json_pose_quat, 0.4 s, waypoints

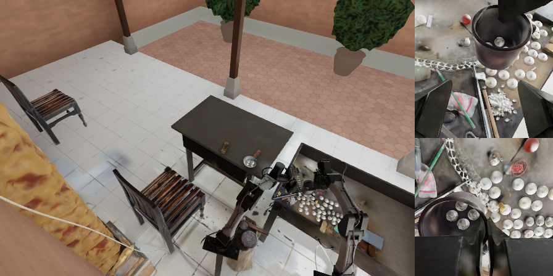R 481 -172 151, 52 -3 -85, 1 -100 4, 5. L 473 -54 135, 27 -93 -25, -95 -30 8, 86. Camera -433 259 1379, 66 21 -72, 30 -95 0
{"right": {"position": [0.481, -0.172, 0.151], "rotation": [0.019, 0.962, 0.012, 0.272], "gripper": 0.005}, "left": {"position": [0.473, -0.054, 0.135], "rotation": [0.386, 0.653, -0.448, 0.474], "gripper": 0.086}}

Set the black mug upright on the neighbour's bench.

{"right": {"position": [0.484, -0.152, 0.163], "rotation": [-0.008, 0.958, 0.036, 0.283], "gripper": 0.000}, "left": {"position": [0.471, -0.067, 0.139], "rotation": [0.400, 0.620, -0.469, 0.485], "gripper": 0.087}}
